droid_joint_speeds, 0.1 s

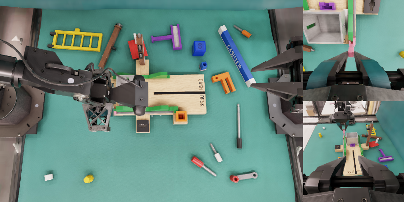R joints -7 -64 65 6 20 -6, 17 -217 249, 7 93 -37, 100 -8 1, 24. L joints -4 0 26 0 64 -5, -19 138 106, 0 -1 -100, -100 -2 0, 12. Camera -130 10 673, 22 0 -98, 0 -100 0

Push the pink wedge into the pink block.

[-0.09, 0.01, 0.02, 0.19, -0.02, -0.22, 0.62, 0.00, 0.00, 0.00, 0.00, 0.00, 0.00, 1.00]
